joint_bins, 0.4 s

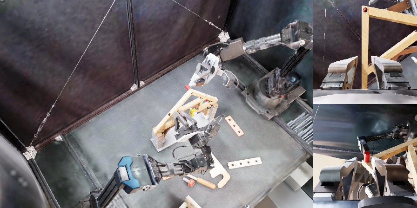R joints -45 -8 41 116 72 136, 139 -70 330, -25 95 17, 1 18 -98, 23. L joints -17 24 13 94 99 -87, 94 29 259, 97 -21 16, -6 -77 -63, 25. Camera -285 417 1215, 41 -31 -86, -59 -80 0

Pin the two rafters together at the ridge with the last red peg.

127 127 129 127 129 128 98 127 129 127 127 129 128 107
